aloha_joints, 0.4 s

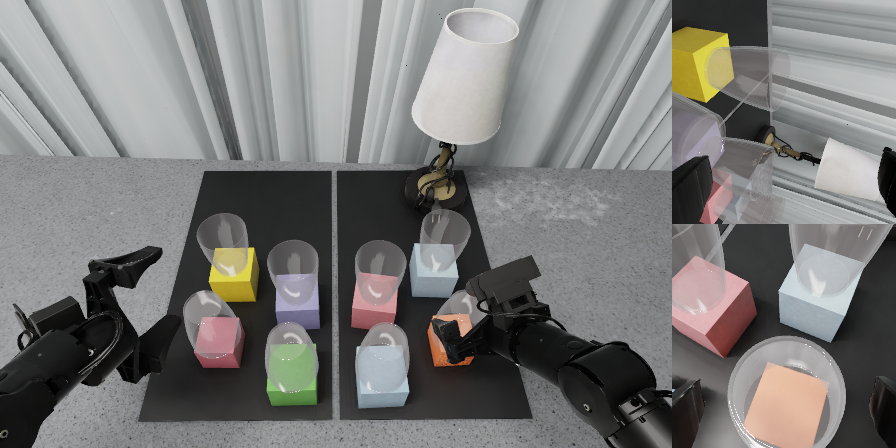R joints 21 59 -49 0 38 2, 274 -186 134, 65 28 -71, 40 -92 0, 95. L joints -8 44 -47 -22 31 -80, 247 224 235, 89 -30 -34, 37 5 93, 99. Camera -22 4 699, 63 1 -77, 1 -100 0
[-0.132, 0.772, -0.824, -0.384, 0.536, -1.392, 1.00, 0.365, 1.030, -0.854, 0.006, 0.659, 0.043, 0.96]

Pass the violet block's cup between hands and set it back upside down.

[-0.132, 0.772, -0.824, -0.384, 0.536, -1.392, 1.00, 0.376, 1.042, -1.091, 0.048, 0.887, -0.017, 1.00]
